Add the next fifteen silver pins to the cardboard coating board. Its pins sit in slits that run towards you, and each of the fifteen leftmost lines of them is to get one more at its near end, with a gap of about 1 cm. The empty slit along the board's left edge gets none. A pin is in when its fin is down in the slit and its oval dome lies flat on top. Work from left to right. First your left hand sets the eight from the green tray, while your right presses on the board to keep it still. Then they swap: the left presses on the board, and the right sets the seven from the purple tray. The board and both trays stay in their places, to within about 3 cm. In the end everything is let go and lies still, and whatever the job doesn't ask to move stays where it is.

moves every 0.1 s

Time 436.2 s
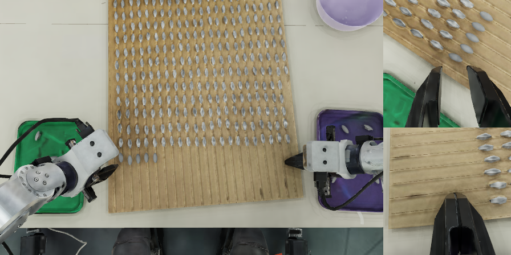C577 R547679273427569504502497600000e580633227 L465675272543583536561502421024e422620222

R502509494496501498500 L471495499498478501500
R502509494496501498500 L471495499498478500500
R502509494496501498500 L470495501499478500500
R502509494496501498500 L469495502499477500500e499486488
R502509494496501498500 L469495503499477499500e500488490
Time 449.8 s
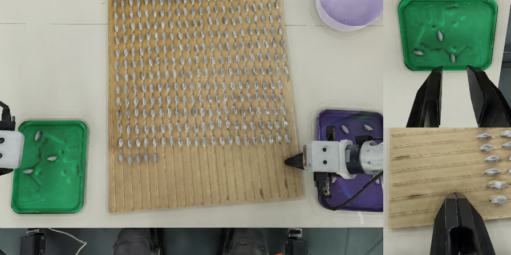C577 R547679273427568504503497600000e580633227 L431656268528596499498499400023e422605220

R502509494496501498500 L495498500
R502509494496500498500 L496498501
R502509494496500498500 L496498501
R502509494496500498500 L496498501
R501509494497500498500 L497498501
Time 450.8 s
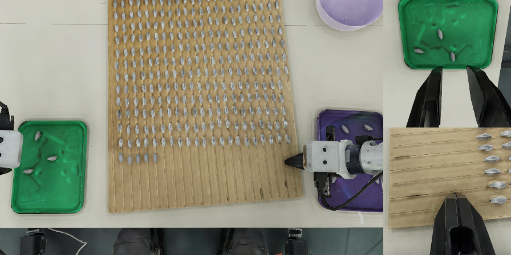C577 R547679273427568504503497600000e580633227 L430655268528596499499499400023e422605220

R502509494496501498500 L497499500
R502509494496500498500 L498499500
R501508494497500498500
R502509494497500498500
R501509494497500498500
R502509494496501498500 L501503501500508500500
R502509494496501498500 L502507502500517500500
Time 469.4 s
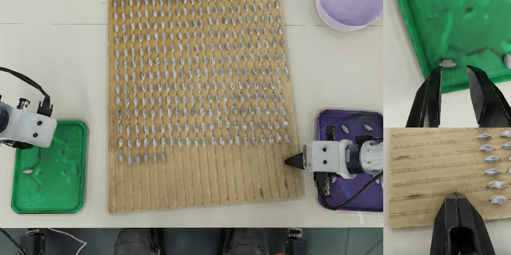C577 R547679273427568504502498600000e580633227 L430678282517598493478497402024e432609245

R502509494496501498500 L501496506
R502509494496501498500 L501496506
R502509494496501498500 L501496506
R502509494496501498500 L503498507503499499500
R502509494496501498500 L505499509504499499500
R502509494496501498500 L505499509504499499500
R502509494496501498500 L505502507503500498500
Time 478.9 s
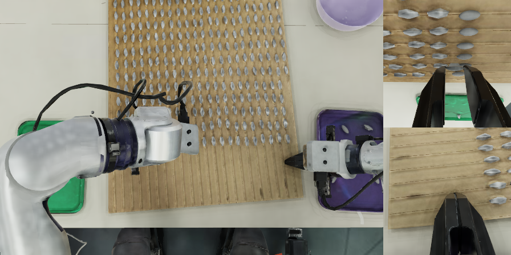C577 R547679273427568504502497600000e580633227 L480674276479598498505499400018e464603261

R502509494496501498500 L534496500501497506490
R502509494496501498500 L532497501501497506490
R502509494496501498500 L530496501501497506490
R502509494496501498500 L524496503502497505490e540496491
R502509494496501498500 L518497504502497505490e534495490
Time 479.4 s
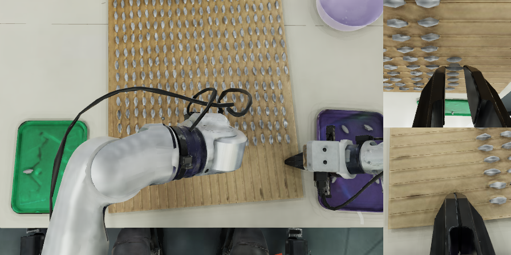C577 R547679273427568504502497600000e580633227 L493674275469595498506500400017e482606260

R502509494496501498500 L515499503501498504490
R502509494496501498500 L512500503500498503490
R502509494496501498500 L509498505501499503490
R502509494496501498500 L506497508503500502490
R502509494496501498500 L501499508504500501490
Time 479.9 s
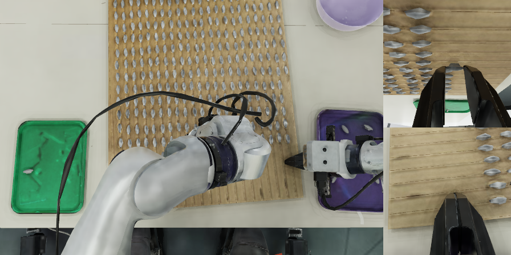C577 R547679273427568504502497600000e580633227 L497675273464593494509497400017e490606257

R502509494496501498500 L497501508504500500490
R502509494496501498500 L495503506
R502509494496501498500 L495502504e500496500
R502509494496501498500 L497501503e502495498
R502509494496501498500 L499500503
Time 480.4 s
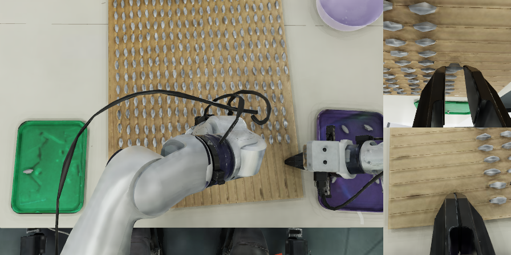C577 R547679273427568504502497600000e580633227 L496677274464593496509499400017e490606257

R502509494496501498500 L500499503
R502509494496501498500 L500498504
R502509494496501498500 L500497505
R502509494496501498500 L500497505
R502509494496501498500 L500497505
R502509494496501498500 L500497505
R502509494496501498500 L500497505
R502509494496501498500 L500497505
R502509494496501498500 L500497505
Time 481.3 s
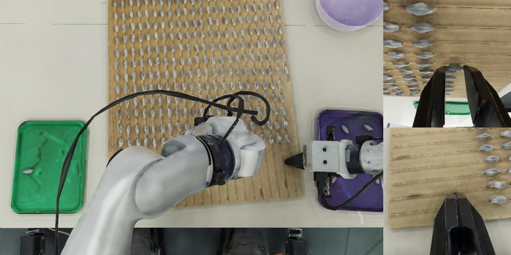C577 R547679273427568504503497600000e580633227 L496677274464593496509499400017e490606257

R502509494496501498500 L500497505
R502509494496501498500 L500498505
R502509494496501498500 L500499503
R502509494496501498500 L500499502
R502509494496501498500
R502509494496501498500
R502509494496501498500 L498502501500499500490
R502509494496501498500 L496504501
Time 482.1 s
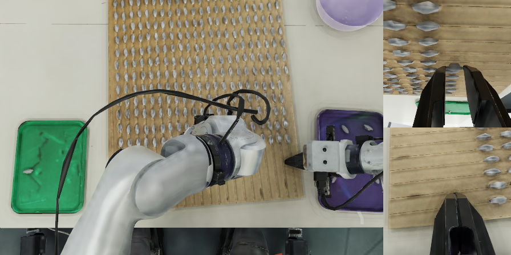C577 R547679273427568504503497600000e580633227 L495677275464593497509500400017e490606257

R502509494496501498500 L494506500499498500490
R502509494496501498500 L494506500
R502509494496501498500 L495505499
R502509494496501498500 L496504500
R502509494496501498500 L496504499
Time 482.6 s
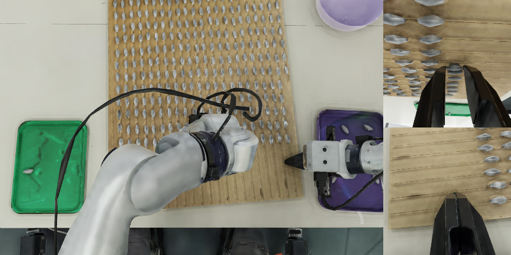C577 R547679273427568504503497600000e580633227 L493678276464593496510500401017e489607258

R502509494496501498500 L497504498
R502509494496501498500 L498504498
R502509494496501498500 L498504498
R502509494496501498500 L498503498
R502509494496501498500 L497502497e502498499
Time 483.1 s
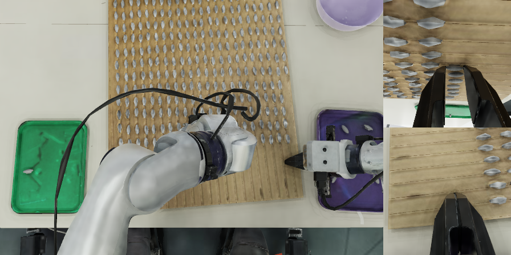C577 R547679273427568504503497600000e580633227 L493679276465594497509500400017e488607258

R502509494496501498500 L497502497e502498499
R502509494496501498500 L497502497
R502509494496501498500 L497502497
R502509494496501498500 L497502497
R502509494496501498500 L497502497
R502509494496501498500 L497502497
R502509494496501498500 L497502498
R502509494496501498500 L497502498
R502509494496501498500 L498502498
R502509494496501498500 L498502498
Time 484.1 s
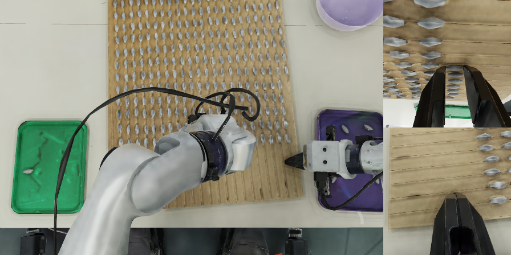C577 R547679273427568504503497600000e580633227 L493679276465594497510500400017e489607257

R502509494496501498500 L498502496
R502509494496501498500 L498502495
R502509494496501498500 L498502494
R502509494496501498500 L498502493
R502509494496501498500 L498502493
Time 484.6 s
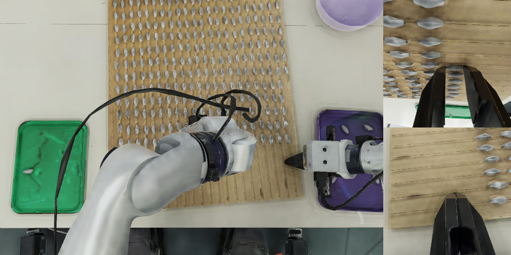C577 R547679273427568504503497600000e580633227 L493679276465594499509502400017e489606257

R502509494496501498500 L498502494
R502509494496501498500 L498502494
R502509494496501498500 L498502494
R502509494496501498500 L498502494
R502509494496501498500 L498502494
R502509494496501498500 L498502494
R502509494496501498500 L498502495
R502509494496501498500 L498502496
R502509494496501498500 L498502496
R502509494496501498500 L498502496
R502509494496501498500 L498502496
R502509494496501498500 L498502496
R502509494496501498500 L498502496
R502509494496500498500 L498502496
R502509494496500498500 L498502496
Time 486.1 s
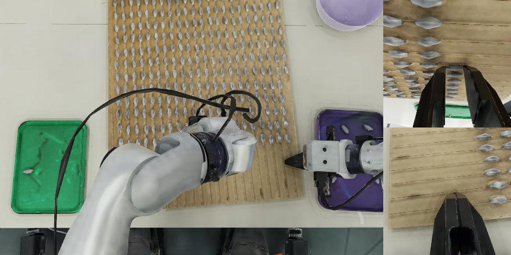C577 R547679273427568503503498600000e580633227 L493679275465594498509502400017e489606257

R502509494496500498500 L498502496
R501509494497500498500 L498502496
R502509494497501498500 L498502496
R502509494497501498500 L498502496498499500514
R502509494497501498500 L498502496498499500508
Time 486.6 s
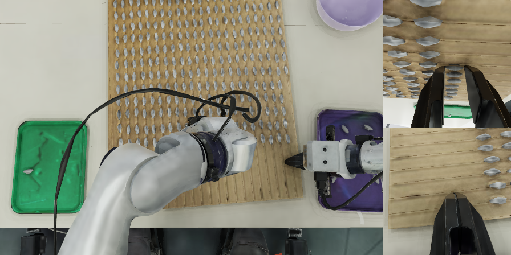C577 R547679273427568503502497600000e580633227 L493679274464593497510500401022e489606257

R502509494496501497500 L498501497
R502509494496501497500 L502500502
R502509494496501498500 L502501502
R502509494497500498500 L502500502
R502509494497500498500 L502496503
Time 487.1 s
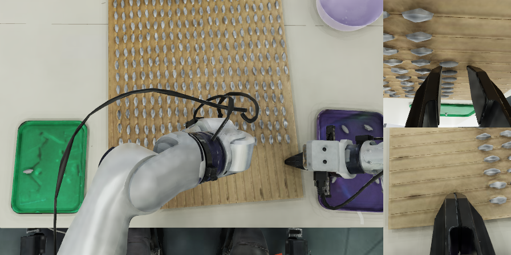C577 R547679273427568504503498600000e580633227 L492679273464593495511499401025e487606258

R502509494497500498500 L503492502
R502509494497500498500 L496488503502509496500
R502509494496500498500 L489486504503517493500
R502509494496500498500 L482489502502523491500
R502509494496500498500 L482493498501526490500
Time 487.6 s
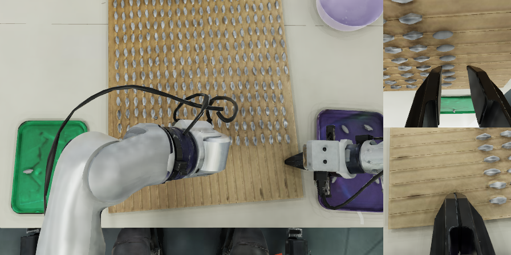C577 R547679273427568503502498600000e580633227 L485675272469595497497496400025e478599259

R501509494497501498500 L478495500502527490500
R502509494497501498500 L475496501502527490500
R502509494497501498500 L473497500501528491500
R502509494496501498500 L472497500500528491500
R502509494496501498500 L470498498499528491500
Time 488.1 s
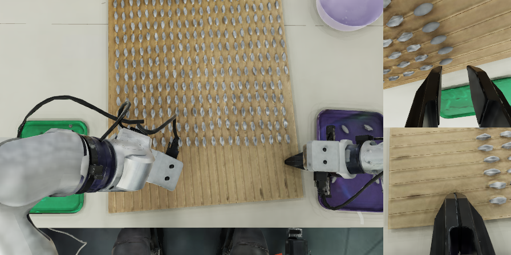C577 R547679273427568504502497600000e580633227 L471674271483598504465498406025e457591256

R502509494496501498500 L468498498498528491500
R502509494496501498500 L467499497497528492500e448500471
R502509494496501498500 L465500496496529493500e450506467
R502509494496501498500 L465500497496530494500
R502509494496501498500 L465499498496530495500
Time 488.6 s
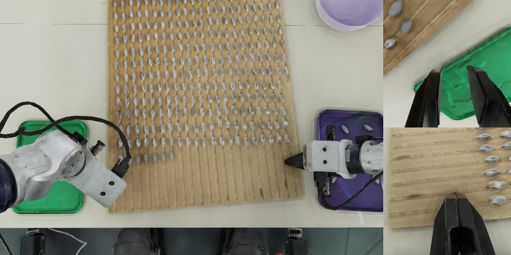C577 R547679273427568504502497600000e580633227 L454674269497600502436499423025e436591244

R502509494496501498500 L464499498496529495500
R502509494496501498500 L463499497495528495500e482514482
R502509494496501498500 L464500497494528496500
R502509494496501498500 L468498500494527496500
R502509494496501498500 L481496504497519497500
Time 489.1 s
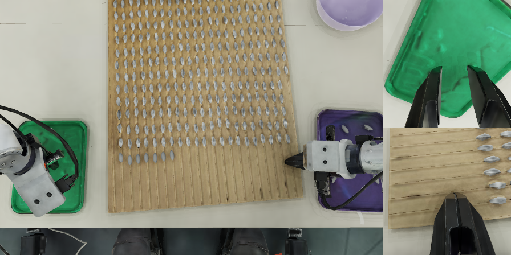C577 R547679273427568504503497600000e580633227 L439675267503600492414499450025e430596238

R502509494496501498500 L483497502497517497500e499511504
R502509494496501498500 L485498502497516497500e498513504
R502509494496501498500 L485497504498517497500
R502509494496501498500 L488495507499516497500
R502509494496501498500 L491497505498514497500
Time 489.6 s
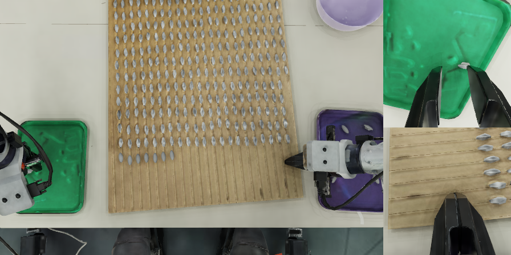C577 R547679273427568504503497600000e580633227 L432675266505599486405500470025e431600241

R502509494496501498500 L490499502497512499500
R502509494496501498500 L491499502497510499500
R502509494496501498500 L493499502498508499500
R502509494496501498500 L496501502499505499500
R502509494496501498500 L498503502
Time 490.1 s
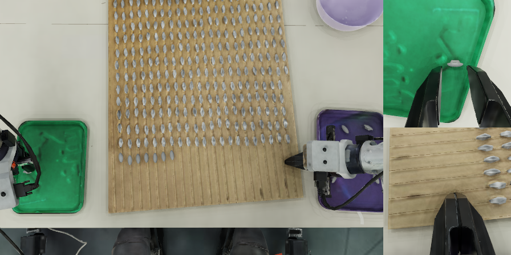C577 R547679273427568504503498600000e580633227 L429677266504598481402500481025e433603244

R502509494496501498500 L500503502
R502509494496501498500 L500501503
R502509494496501498500 L501499503
R502509494496501498500 L501499503
R502509494496501498500 L501498503
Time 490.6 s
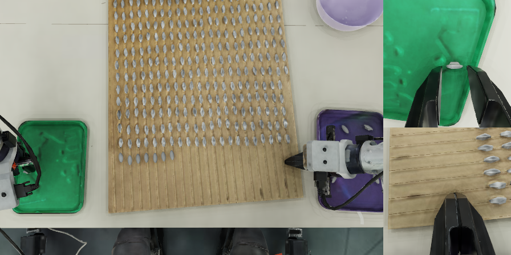C577 R547679273427568504503498600000e580633227 L429678266504598481402500482025e433603245

R502509494496501498500 L501498502
R502509494496501498500 L501498503
R502509494496501498500 L501498502
R502509494496501498500 L501498503
R502509494496501498500 L501498502
R502509494496501498500 L501498502
R502509494496501498500 L501498502
R502509494496501498500 L501498502
R502509494496501498500 L501498502
R502509494496501498500 L500500502
R502509494496501498500 L499503501501499499500
R502509494496501498500 L499506501
R502509494496501498500 L500507502
R502509494496501498500 L501503503
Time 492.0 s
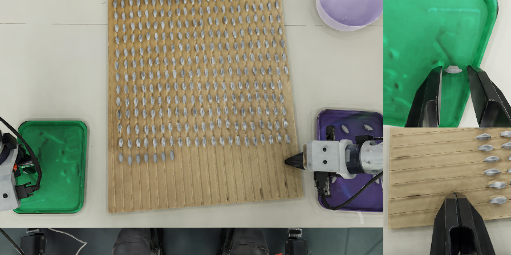C577 R547679273427568504503498600000e580633227 L428680266504598481402501481025e433605245

R502509494496501498500 L501500503
R502509494496501498500 L501499503
R502509494496501498500 L501499503
R502509494496501498500 L501499503
R502509494496501498500 L501499502
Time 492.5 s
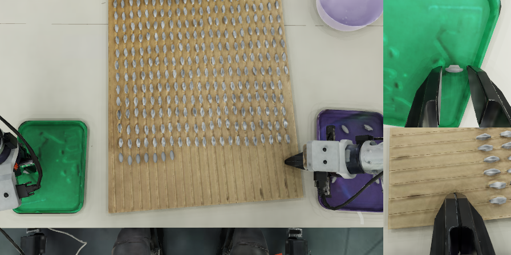C577 R547679273427568504503498600000e580633227 L429680266505598482402501481025e433605245

R502509494496501498500 L501499501
R502509494496501498500 L501499502
R502509494496501498500 L501499501
R502509494496501498500
R502509494496501498500
R502509494496501498500
R502509494496501498500
R502509494496501498500
R502509494496501498500 L500499501500500500485
R502509494496501498500 L500499500500500500485
R502509494496501498500 L500499501500500500491
R502509494496500498500 L500499501500501500493
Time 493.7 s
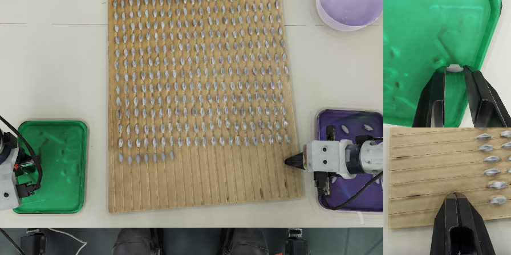C577 R547679273427568504503498600000e580633227 L429680266505598482402502481018e433605245

R502509494496501498500 L500499501500501500493
R502509494497500498500 L500499501500500501493
R501508494497500498500 L500495502
R502509494497501498500 L501490502
R502509494496501498500 L511488502503492500490
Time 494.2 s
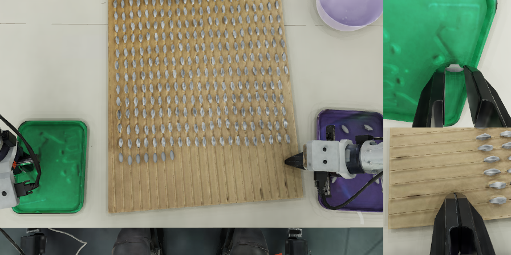C577 R547679273427568503503498600000e580633227 L428678267503598483402500480018e432604244

R502509494497501498500 L518489501505485501490
R502509494496501498500 L530493502507479500490
R502509494496501498500 L537495503507478501490
R502509494496501498500 L542497503506477501490
R502509494496500498500 L544498503506477502490
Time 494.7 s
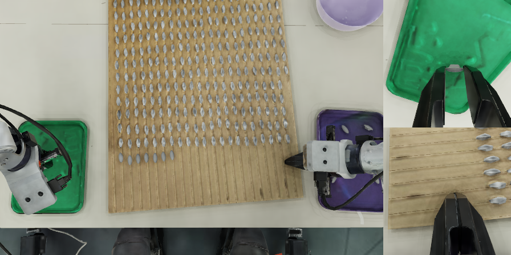C577 R547679273427568504503498600000e580633227 L440675268503600495412500453017e429599237

R502509494496500498500 L545498503505477503490e498501498
R502509494496500498500 L545498504506477504490e502502506
R501509494497500498500 L533496505505484502490
R502509493497501498500 L532495505505485503490
R502509494497501498500 L536497504504484503490
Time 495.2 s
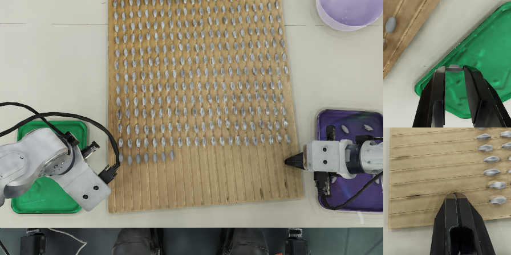C577 R547679273427568504502497600000e580633227 L455674270497600502428500431017e430599240

R502509494496501497500 L532497504503486502490
R502509493496501497500 L531497502503484503490
R502509494496501498500 L534498503504482504490
R502509494496500498500 L531498501503486503490
R502509494496500498500 L529497503504483504490
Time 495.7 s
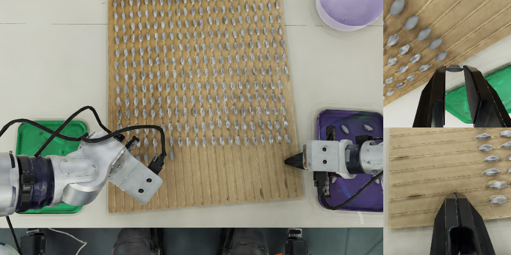C577 R547679273427568504503498600000e580633227 L468674271490599506444499417017e442601252

R502509493496500498500 L533497504504481504490
R502509493497500498500 L530498503503485503490
R502509494497500498500 L527496506503482504490
R502509494497500498500 L531496507503480505490
R502509493496500498500 L528497504502485504490
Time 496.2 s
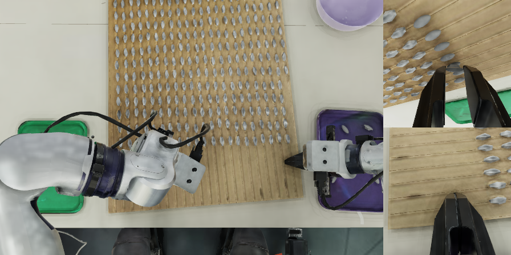C577 R547679273427568504503498600000e580633227 L483675272481598507462499408017e458607261

R502509493496500498500 L525496505503482504490
R502509493496500498500 L528496505502481505490
R502509494496500498500 L526498502501486504490
R502509494496500498500 L520497504501483504490
R502509494496501498500 L520496505501483504490
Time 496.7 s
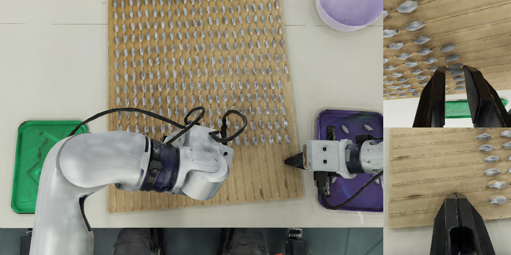C577 R547679273427568503503498600000e580633227 L493674274472596504484499401017e474611262

R502509493497501498500 L523497503501485504490
R501509493497500498500 L517498504501486504490
R502509494497501498500 L513499503501487504490
R502509494496501497500 L512499503500488504490
R502509494496500498500 L509499504500490503490e524496489
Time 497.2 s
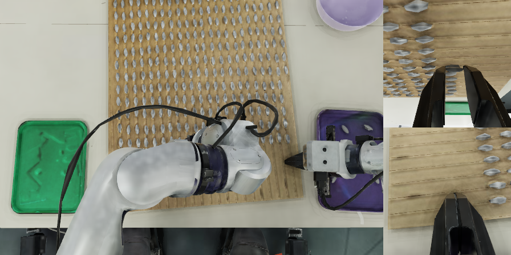C577 R547679273427568504503497600000e580633227 L500675275466594499502499400017e487613258

R502509493496500498500 L506499503501492502490
R502509493496500498500 L501502501500495501490
R502509493496500498500 L496504501
R502509494496501498500 L494505501
R502509494497500498500 L495505500
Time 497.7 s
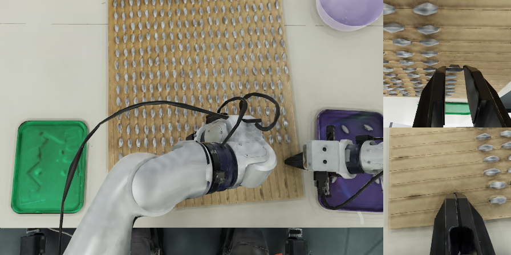C577 R547679273427568504503498600000e580633227 L500676275464593497508500400017e490613257

R502509493497500498500 L498502500
R502509493497500498500
R502509494496500498500
R502509494496501498500
R502509493496501498500
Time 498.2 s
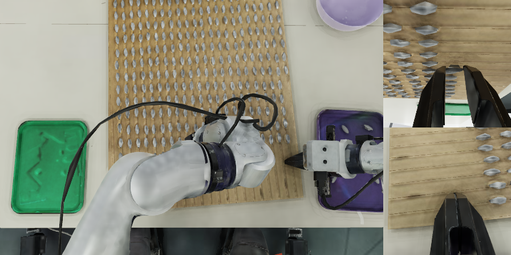C577 R547679273427568504503498600000e580633227 L500676275464593497508499400017e490613257

R501508494497500498500
R502509494496500498500
R502509493496500498500
R502509493496500498500
R502509494497500498500
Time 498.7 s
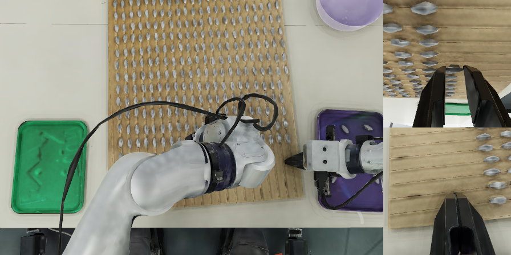C577 R547679273427568503503498600000e580633227 L500676275464593497507500400017e490613257

R502509494496501497500
R502509493496501498500
R502509493496501498500
R502509494497500498500
R502509494497500498500
R502509494496500498500 L498503499
R502509493496500498500 L496505498
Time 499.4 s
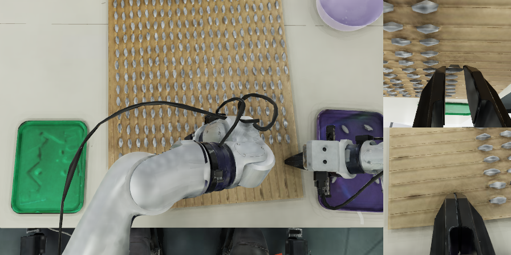C577 R547679273427568504503498600000e580633227 L499676275464593497508500400017e490613257

R502509493496500498500 L495507497
R502509493497500498500 L496506497499499500490
R502509493497500498500 L497506497
R502509494497500498500 L497506498
R502509493496501498500 L497505499
